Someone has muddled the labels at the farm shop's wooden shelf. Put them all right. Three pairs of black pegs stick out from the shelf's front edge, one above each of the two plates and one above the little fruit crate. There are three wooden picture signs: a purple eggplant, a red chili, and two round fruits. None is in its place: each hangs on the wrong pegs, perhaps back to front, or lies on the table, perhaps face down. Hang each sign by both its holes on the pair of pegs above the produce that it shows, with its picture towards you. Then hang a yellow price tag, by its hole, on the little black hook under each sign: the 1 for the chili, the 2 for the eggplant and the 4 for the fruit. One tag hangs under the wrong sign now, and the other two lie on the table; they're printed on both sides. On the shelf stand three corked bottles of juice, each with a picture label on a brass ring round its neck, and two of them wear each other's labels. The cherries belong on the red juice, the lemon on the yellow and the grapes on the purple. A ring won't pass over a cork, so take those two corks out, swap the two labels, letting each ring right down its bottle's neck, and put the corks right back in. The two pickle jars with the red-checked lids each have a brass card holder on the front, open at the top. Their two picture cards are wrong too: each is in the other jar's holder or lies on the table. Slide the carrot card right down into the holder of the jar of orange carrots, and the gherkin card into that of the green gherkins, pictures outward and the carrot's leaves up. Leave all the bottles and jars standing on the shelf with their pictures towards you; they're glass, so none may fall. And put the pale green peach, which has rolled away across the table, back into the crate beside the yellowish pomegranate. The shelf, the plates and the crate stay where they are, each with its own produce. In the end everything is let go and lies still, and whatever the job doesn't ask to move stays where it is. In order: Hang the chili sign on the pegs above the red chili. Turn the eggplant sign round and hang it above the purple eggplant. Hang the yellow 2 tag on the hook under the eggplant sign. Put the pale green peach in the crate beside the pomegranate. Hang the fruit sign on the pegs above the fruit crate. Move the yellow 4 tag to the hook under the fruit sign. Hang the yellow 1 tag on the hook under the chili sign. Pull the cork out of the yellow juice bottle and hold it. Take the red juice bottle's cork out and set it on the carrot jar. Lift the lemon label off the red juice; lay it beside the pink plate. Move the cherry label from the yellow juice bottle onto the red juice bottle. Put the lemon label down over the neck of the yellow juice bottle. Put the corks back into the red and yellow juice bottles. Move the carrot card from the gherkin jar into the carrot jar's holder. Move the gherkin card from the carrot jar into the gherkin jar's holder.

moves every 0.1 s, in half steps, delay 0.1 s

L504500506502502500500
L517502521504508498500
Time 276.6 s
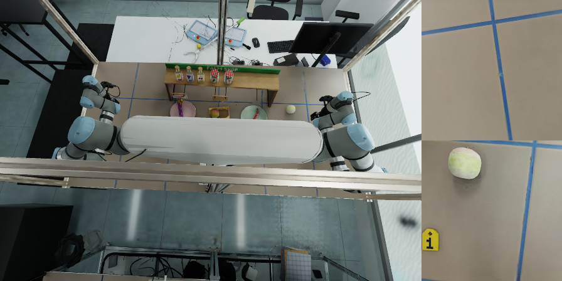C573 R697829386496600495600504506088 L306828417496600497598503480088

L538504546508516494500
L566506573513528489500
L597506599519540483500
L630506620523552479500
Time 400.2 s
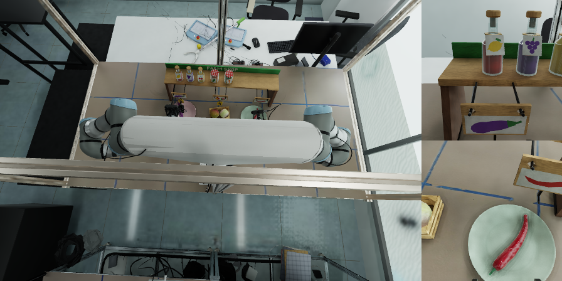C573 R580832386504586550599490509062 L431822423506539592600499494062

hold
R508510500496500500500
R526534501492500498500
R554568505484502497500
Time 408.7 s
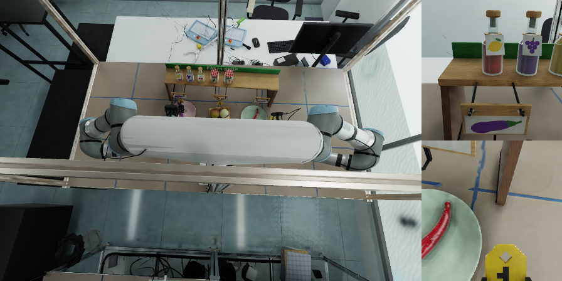C573 R624857396512582556599485500043 L431822423506539592600499494062

R490494502
R494498500
R496500500
R496500500
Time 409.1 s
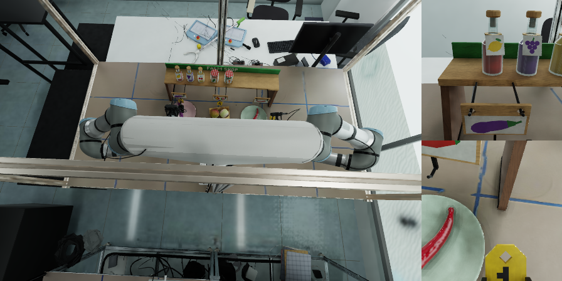C573 R623857397512581557599485500043 L431822423506539592600499494062

hold
R494502504502500500490
R487506521510500502490
R472510541522498501490
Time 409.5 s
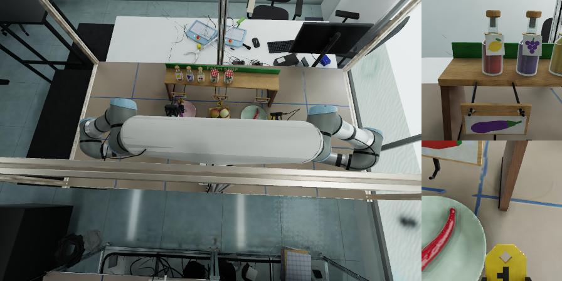C573 R622856397512581558599486500043 L431822423506539592600499494062

R455514564536498502490
R438514581548498506490
R420510588559500509490
R408504587567500511490
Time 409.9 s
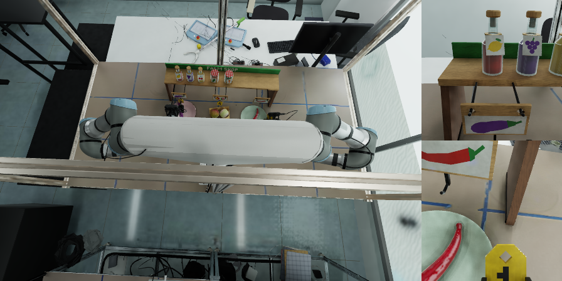C573 R617858405510571570599488498043 L431822423506539592600499494062

R402494579569502513490
R401486565569502515490
R408480549563502515490
R421480532555502513490
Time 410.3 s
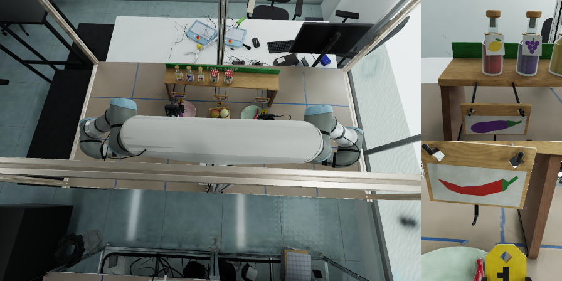C573 R605857414507549587600494495043 L431822423506539592600499494062

R441482519541502512490
R460488510526502507490
R478494505514500503490
R488498503508500502490
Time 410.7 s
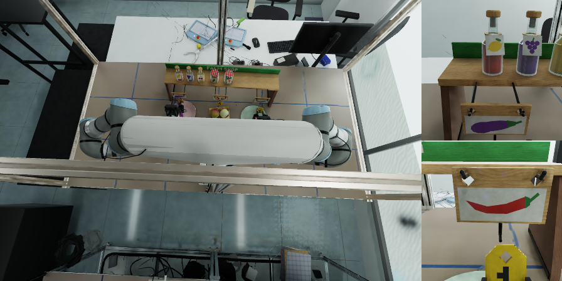C573 R598855417506534594600500494043 L431822423506539592600499494062

R496500502
hold
hold
hold
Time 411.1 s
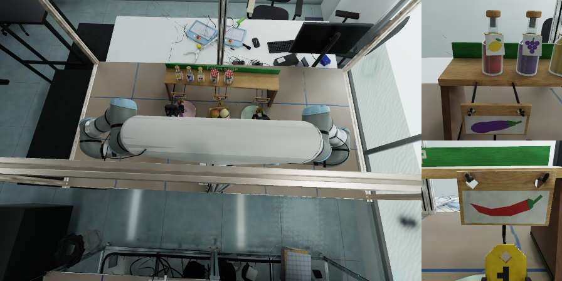C573 R597855417505533594600500494043 L431822423506539592600499494062

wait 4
R500498504498502500490
R500494506
R500492510496502500490
R499490514
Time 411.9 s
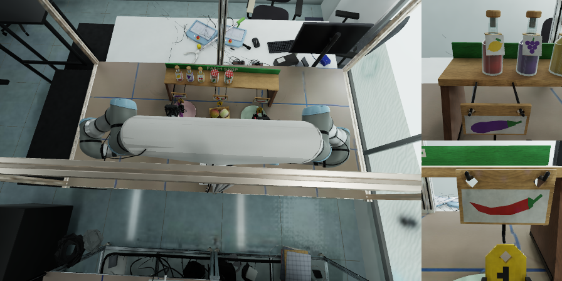C573 R598855417506533594600500494043 L431822423506539592600499494062

R499490514494502502490
R501488516494502502490
R501490514
R501492512
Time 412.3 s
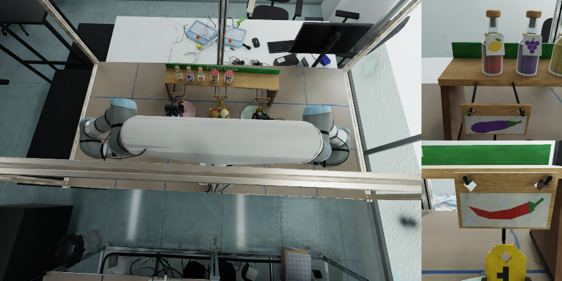C573 R598854419506535593600500493043 L431822423506539592600499494062

R500496510
R498496510
R498498510
R501500512
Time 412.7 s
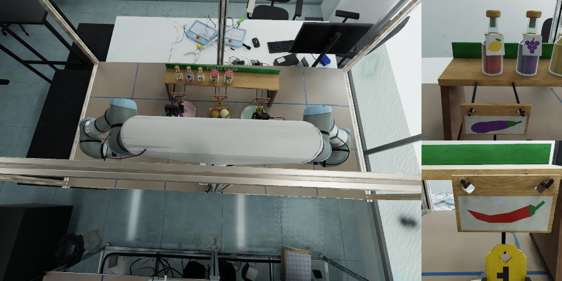C573 R598853420507536593600500493043 L431822423506539592600499494062

R501502512
R501502512
R501502512
R501504512
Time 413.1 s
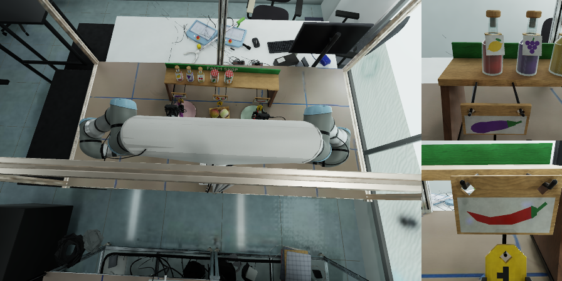C573 R598854421507536593600500493043 L431822423506539592600499494062

R501504512
R503504512
R502504510
R502504510
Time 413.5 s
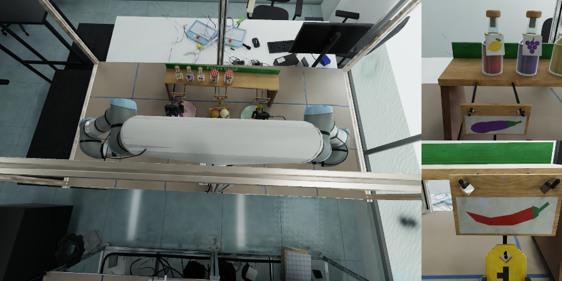C573 R598854423507536593600500493043 L431822423506539592600499494062

R500504508
R500504508
R500504508
R500504508
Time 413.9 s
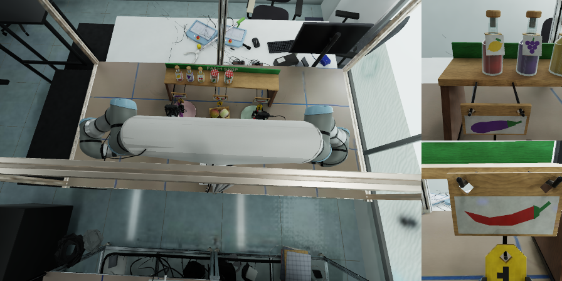C573 R598855424507536593600500493043 L431822423506539592600499494062

R500504508
R500504508
R500502506
R500502506
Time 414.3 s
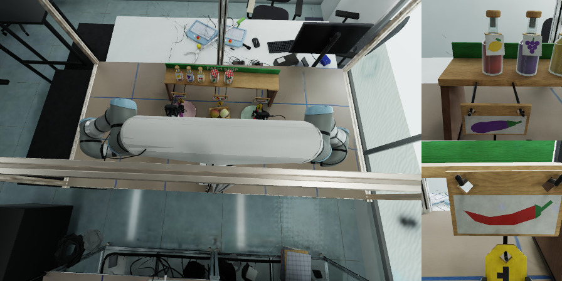C573 R598855424507536593600500493043 L431822423506539592600499494062

R500502506
R500504506
R500504506
R502502506
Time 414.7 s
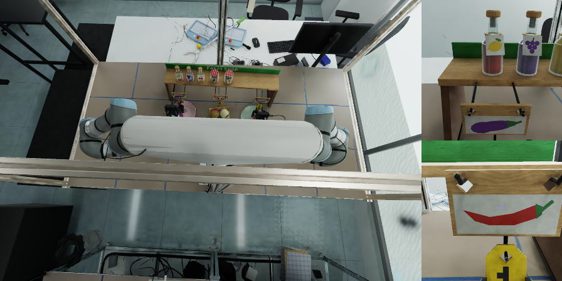C573 R598856425507536593600500493043 L431822423506539592600499494062

R502502504
hold
hold
hold
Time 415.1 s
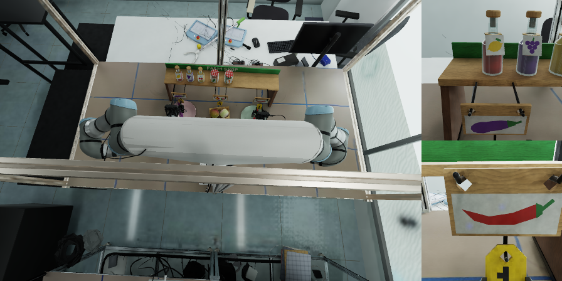C573 R598856425507536593600500493043 L431822423506539592600499494062

R500498500500500500520
R500498500500500500520
R500498500500500500520
R500498500500500500520
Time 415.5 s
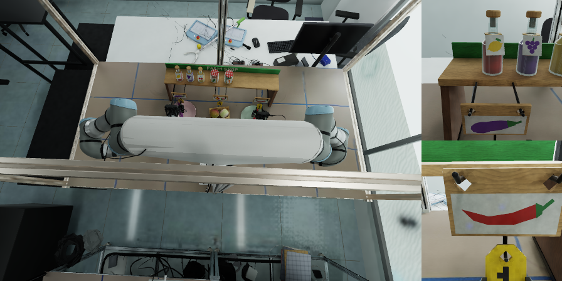C573 R598856426507536593600500493045 L431822423506539592600499494062

R500492492500500500517
R499484486
R499480478
R499476472
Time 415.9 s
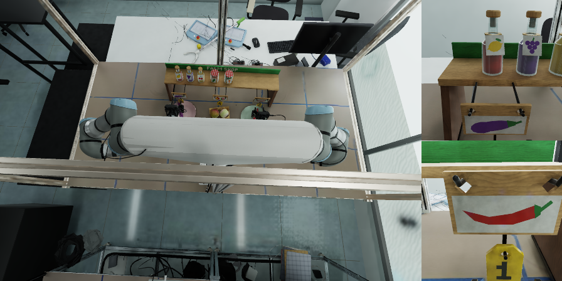C573 R598855425507536593600500493063 L431822423506539592600499494062

R499474470
R499472470
R499478476
R499486482
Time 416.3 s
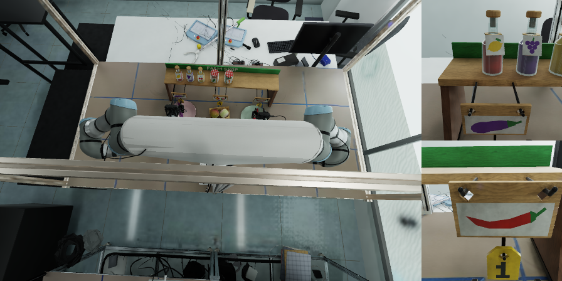C573 R598851422507536593600500493062 L431822423506539592600499494062

R500492490
R500496494
hold
hold
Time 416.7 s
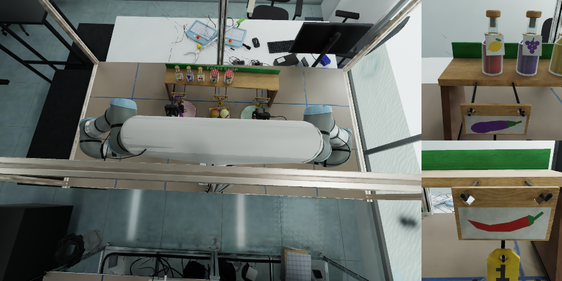C573 R598850421507536593600500493062 L431822423506539592600499494062

R488498499
R454490504
R406476509
R351456515
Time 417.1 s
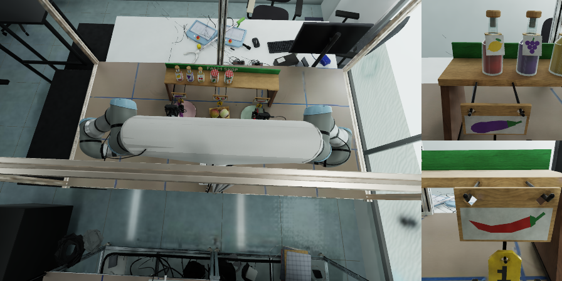C573 R595850421507536593600500493062 L431822423506539592600499494062

R303430520498500500500
R271404521
R315416515
R308398514496500500500
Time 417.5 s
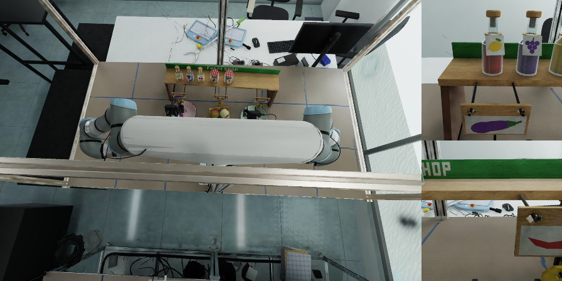C573 R572841423507537593600500493062 L431822423506539592600499494062

R312380509
R310362507496500500500
R320354505
R348364502496500500500
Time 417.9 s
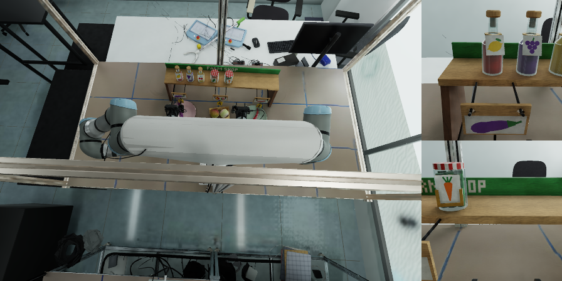C573 R550827424507538592600500493062 L431822423506539592600499494062

R388390500
R428426500
R458456500
R478478499
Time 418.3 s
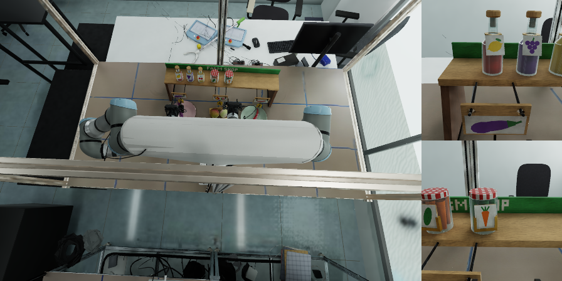C573 R537815424507539592600500493062 L431822423506539592600499494062

R488488501
R492494500
R496498500
hold
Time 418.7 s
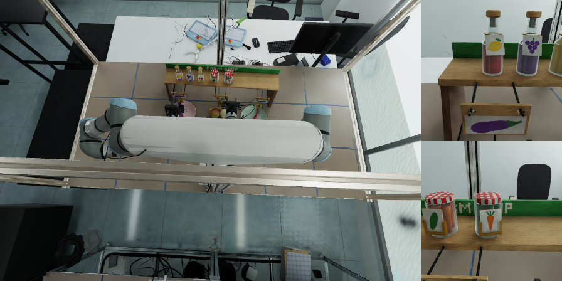C573 R536814424507539592600500493062 L431822423506539592600499494062

hold
R492502506
R465504522
R426504548498502500500
R380498578
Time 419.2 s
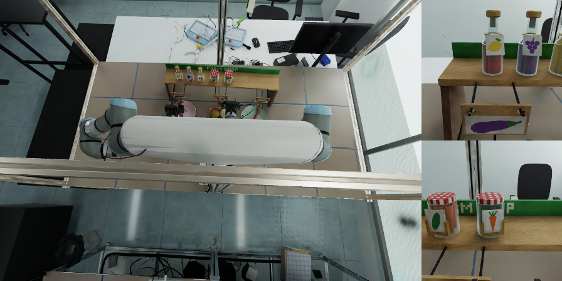C573 R533814425507539592600500493062 L431822423506539592600499494062

R335484608
R300462632496502500500
R277436651
R326440621
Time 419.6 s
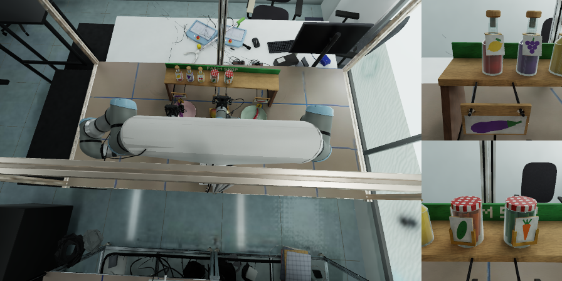C573 R513812438508541591600500492062 L431822423506539592600499494062

R324418625496498500500
R332400622
R334386622
R349384612
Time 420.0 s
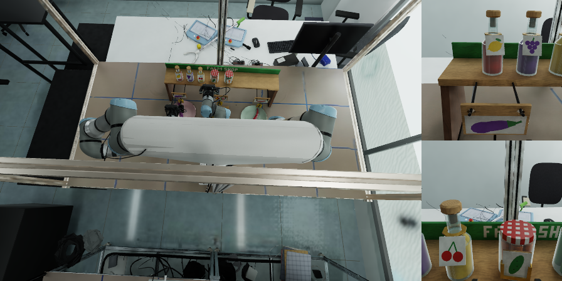C573 R491802453507542590600500492062 L431822423506539592600499494062

R384400588
R425430560
R458456536
R479478519
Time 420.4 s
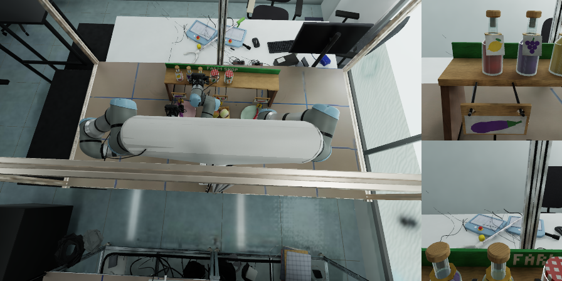C573 R478791462507542590600500493062 L431822423506539592600499494062

R491490510
R496496506
R500498504
hold
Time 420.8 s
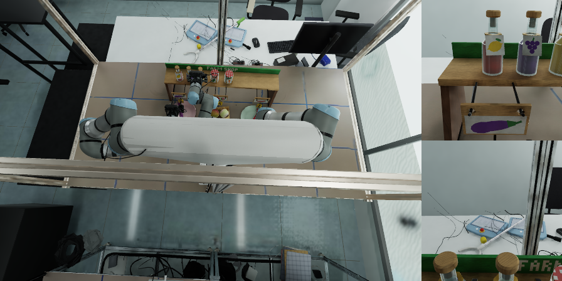C573 R476789464507542590600500493062 L431822423506539592600499494062

hold
hold
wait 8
R500502508500500500490
R503504518500500500490
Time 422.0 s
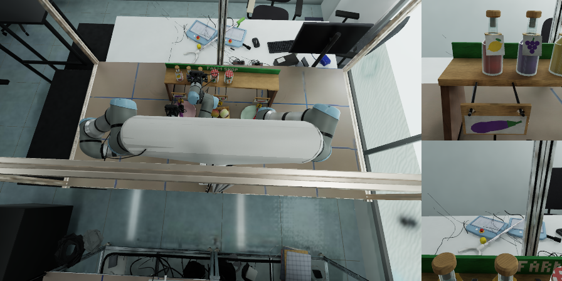C573 R477789464507542590600500493062 L431822423506539592600499494062

R503506528498500500490
R506506536
R506506540498500500495
R506502540
